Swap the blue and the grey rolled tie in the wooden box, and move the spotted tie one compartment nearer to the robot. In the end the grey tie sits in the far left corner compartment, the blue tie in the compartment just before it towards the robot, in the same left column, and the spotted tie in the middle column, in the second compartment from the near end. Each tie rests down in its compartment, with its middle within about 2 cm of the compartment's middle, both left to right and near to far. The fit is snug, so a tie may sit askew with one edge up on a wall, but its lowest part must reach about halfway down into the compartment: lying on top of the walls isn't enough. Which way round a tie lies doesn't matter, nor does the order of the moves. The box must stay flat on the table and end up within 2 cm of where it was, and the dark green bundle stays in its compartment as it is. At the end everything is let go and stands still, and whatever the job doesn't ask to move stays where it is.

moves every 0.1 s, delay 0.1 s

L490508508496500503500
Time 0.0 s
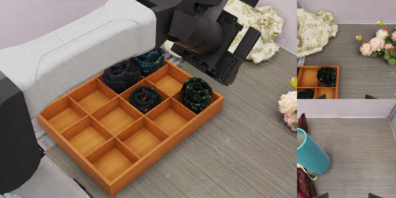C546 R635624272554570548567499426074 L532622387553567553569502428074

L480517516493500507500
L482517514493501507500
L480526512490503510500
L476533509486505512500
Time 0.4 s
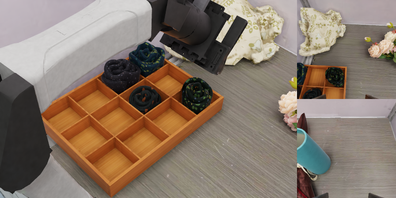C546 R635624272554570548567499426074 L527623394549568554572503431074

L477533508486505511500
L471534511485504512500
L471534509484506512500
L475531507485506511500
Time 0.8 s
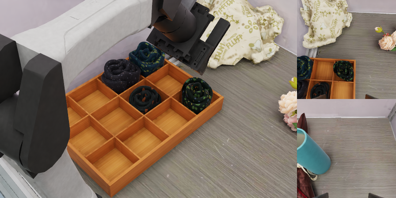C546 R635624272554570548567499426074 L519629401542577547572503431074

L472532508485505511500
L471534507484506511500
L474531506485505510500
L471532508484505510500
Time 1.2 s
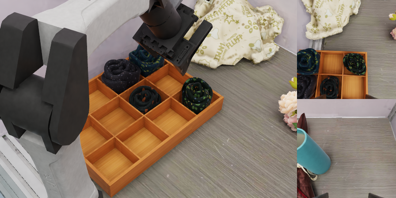C546 R635624272554570548567499426074 L511635407536584541572503431074

L470532508484505511500
L474529506485504510500
L476531504486504509500
L479531500486504508500
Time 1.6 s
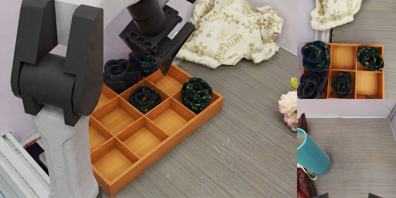C546 R635624272554570548567499426074 L502643414528590532571503430074

L482528499488504507500
L486528496490503505500
L491526493492503504500
L495526491493502503500
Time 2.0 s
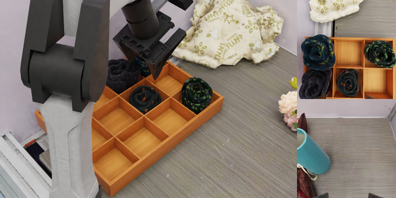C546 R635624272554570548567499426074 L499647416525593528570502429074

L495528491493502503500
L496530491493502503500
L496527493494501503500
L498520494495501502500
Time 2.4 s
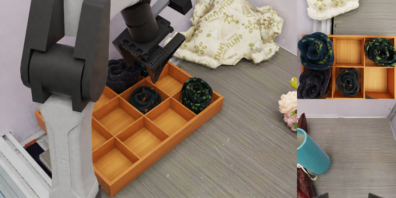C546 R635624272554570548567499426074 L499650415525593526570502428074

L499515493495501501500
L499514493495501501500
L498514493495501501500
L498514493495501501500
L499514493495501501500
L499514493495501501500
L499514493495501501500
L499514493495501501500
L499514493495501501500
L498514493495501501500
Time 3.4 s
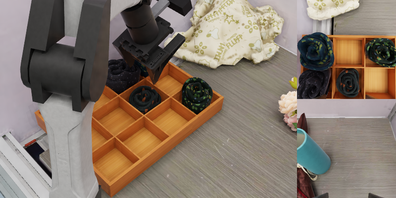C546 R635624272554570548567499426074 L499650415525593526570502428074

L499512494495501501500
L499509496497501501500
L500505497
L500504497
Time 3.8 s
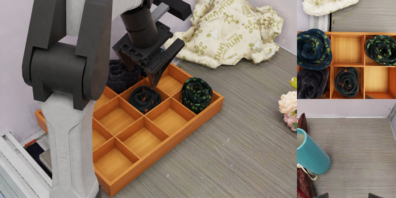C546 R635624272554570548567499426074 L498652414524594524570500428074

L500504497
L499503498
L499503498
L499503498
L500503498
L499503498
L499503498
L499503498
L500503498
L500502499
L500502499
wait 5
L499511499499500500468
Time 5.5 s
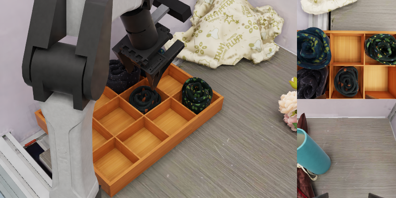C546 R635624272554570548567499426074 L498653413524594523569500428074

L498520498498500500468
L498519498498500500481
L500518500
L501514504
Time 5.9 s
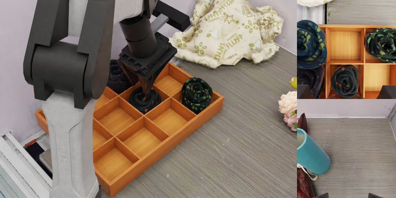C546 R635624272554570548567499426074 L497659411523595519569498428043

L502512505
L502511505
L502510505
L501509505
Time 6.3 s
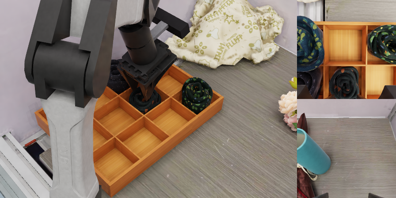C546 R635624272554570548567499426074 L498663412523595520569499428041

L501508504
L501508504
L501508503
L501507503
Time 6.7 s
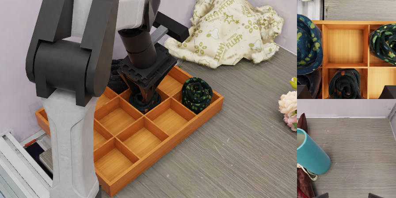C546 R635624272554570548567499426074 L498665412523595521569499428041

L501504503
L501503503
L501502503
L501502502
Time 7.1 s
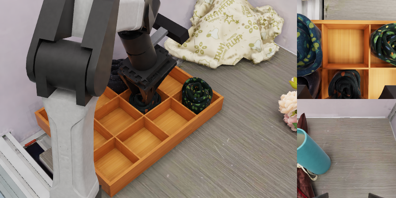C546 R635624272554570548567499426074 L498666412523595521569499428041

L501502502
L501502502
L500501502
L500501502
L500501501
L501501501
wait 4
L501502502
L501503503
L500506502
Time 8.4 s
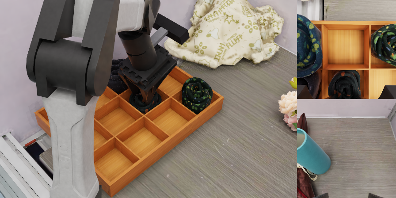C546 R635624272554570548567499426074 L498666412524595521569499428041

L500508502
L500507502
L500507502
L500507502500500500495
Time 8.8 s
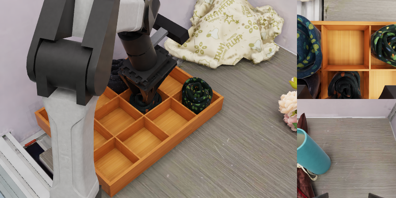C546 R635624272554570548567499426074 L498667412524595521569499427041

L500507501500500500495
L499507501500500501495
L498506501500500501495
L498506501500500501495
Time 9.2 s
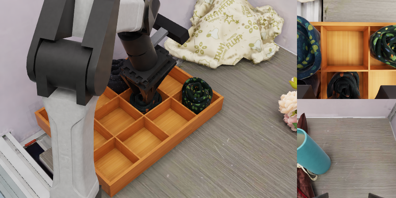C546 R635624272554570548567499426074 L498667413525594521569498427034

L498506501500500501495
L499506500500500501495
L499506500500500501495
L499507500499500502495
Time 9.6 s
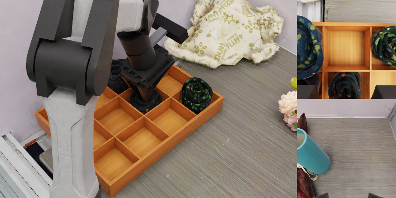C546 R635624272554570548567499426074 L498667413525594523569499428025

L499506499499500502495
L499506499499500502495
L499506498499500501495
L499506498499500501495
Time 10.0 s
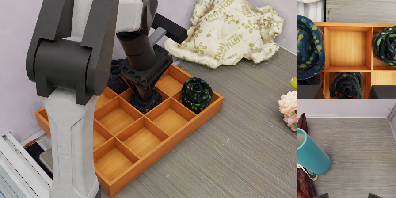C546 R635624272554570548567499426074 L498667413525594523569499428023

L499505498499500502495
L499505498499500502495
L499505498499500502508
L499505498
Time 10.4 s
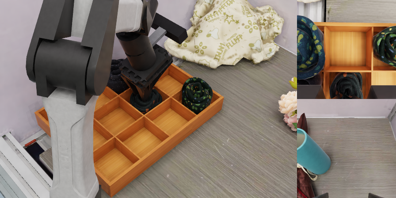C546 R635624272554570548567499426074 L498667413525594523569499428022

L499505498
L499505498
L499505498
L499505498
L499505498
L499505498
L499505498
L499505498
L500492499
L501480499500500501500
L501465499
L501450499
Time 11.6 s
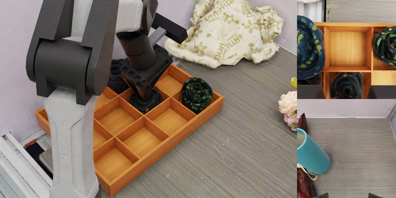C546 R635624272554570548567499426074 L498666413525594522569498428022

L496436498501499502500
L491429495501500503500
L481444480496500506500
L472460466492500509500
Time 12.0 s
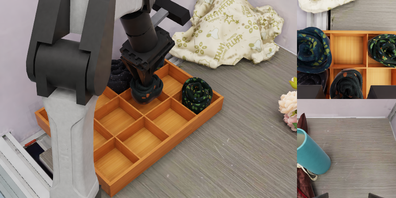C546 R635624272554570548567499426074 L498653415524595522569499427022

L467475456489500511500
L466480457489500512500
L468481463492500511500
L472482468494500509500
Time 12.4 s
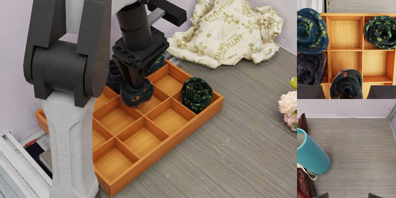C546 R635624272554570548567499426074 L491652406515598510568497427022

L477482474496500507500
L482485482499500505500
L487487488502500503500
L490489492503499502500
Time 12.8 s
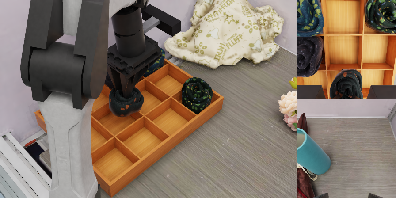C546 R635624272554570548567499426074 L487653401510599503568496427022

L491490496504499502500
L493489501506499501500
L493489503507499501500
L495487503506499500500
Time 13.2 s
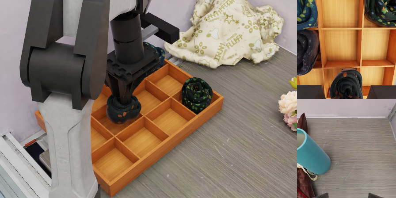C546 R635624272554570548567499426074 L486656399508600501568495427022

L497486503505499500500
L497484503506499500500
L497484503505499500500
L497484503505499500500
L497484503505499500500
L496484503505499500500
L496484503505499500500
L497484503505499500500
L497484503505499500500
L496484503505499500500
L496484503505499500500
L497484503505499500500
L497484503505499500500
L497484503505499500500
L496484503505499500500
L497484503505499500500
L497484503505499500500
L497484503505499500500
L497484503505499500500
L497484503505499500500
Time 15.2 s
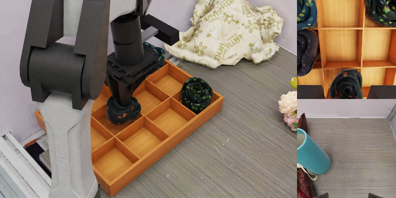C546 R635624272554570548567499426074 L486656399508600502568496427022

L497485502505499500500
L498489502503499500500
L498494501
L499497500
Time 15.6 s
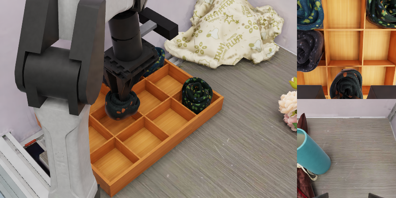C546 R635624272554570548567499426074 L486652400509599507569499427022

L499498499
L499499499
L499499498
L499499498
L495498495499501500500
L491496492
L492500494501502499500
L494506495501502499500
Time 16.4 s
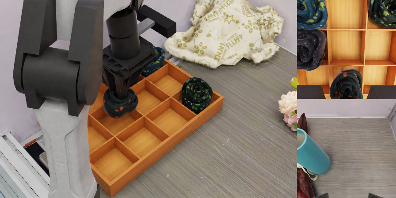C546 R635624272554570548567499426074 L484651400509599509569500428022

L498513494500502498500
L500518497501502498500
L505520501500501497500
L509519504499501497500
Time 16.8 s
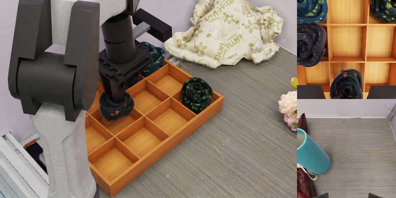C546 R635624272554570548567499426074 L482654398509599509569500427022

L508512506504501494500
L505509505508502491500
L503513500510502488500
L503512499512502486500
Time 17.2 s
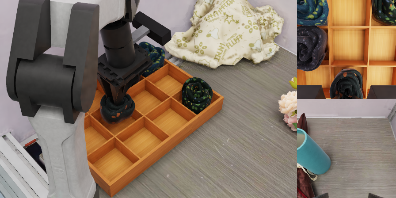C546 R635624272554570548567499426074 L482656399512598513569502427022

L505514501510502487500
L508516504508503490500
L509516505505504492500
L508515504503504493500
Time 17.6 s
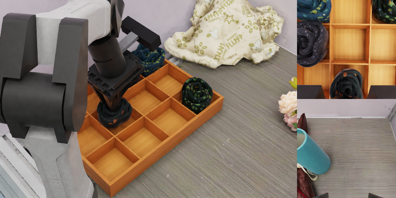C546 R635624272554570548567499426074 L481660398520595522569502428022

L507513502503503494500
L506513501502502495500
L506513499501502496500
L506511499500502496500
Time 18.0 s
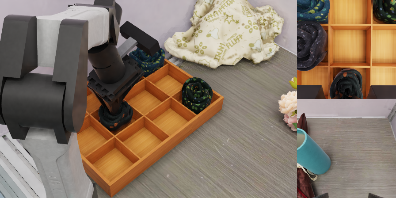C546 R635624272554570548567499426074 L481663399522595524569503428022

L507509499499502496500
L507508498498502496500
L506508497498502497500
L506508497498502497500
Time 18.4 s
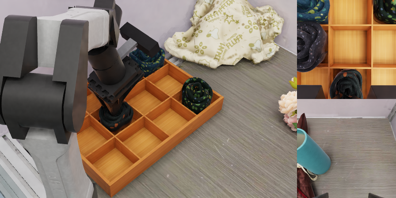C546 R635624272554570548567499426074 L481663399522594525569503428022

L506508497498502497500
L506508497498502497500
L506508497498502497500
L505508497498502497500
L504507497498501498500
L503505498
L502504499
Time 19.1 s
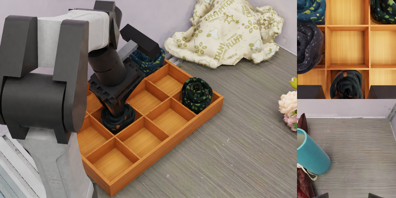C546 R635624272554570548567499426074 L482664399524594524568501427022

L501504499
L501504499
L501504499
L501504499
L501504499
L501504499
L501504499
L500504499
L500502499
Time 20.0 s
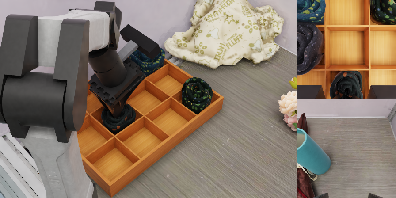C546 R635624272554570548567499426074 L482665399525594523568500427022

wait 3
L500501500
hold
L500501500500500500514
L500501500500500500506
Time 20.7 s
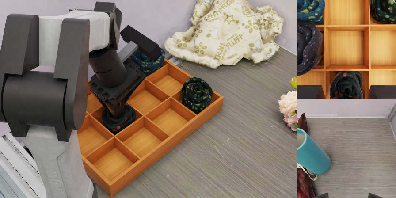C546 R635624272554570548567499426074 L482665399525594523568500427024

hold
L500501500500500500495
L500501499500500500505
hold
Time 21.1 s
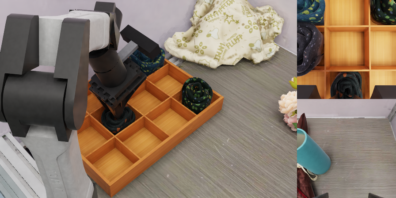C546 R635624272554570548567499426074 L483665399525594524568500427029

hold
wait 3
L500488500
L501475501501500500500
L501461501
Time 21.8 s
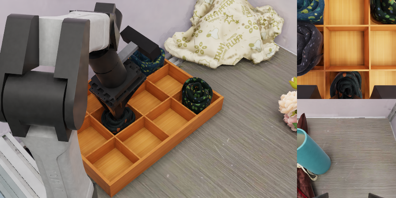C546 R635624272554570548567499426074 L482665398525594523568500427028

L500448501
L500442499
L499443493
L498462489498500500500
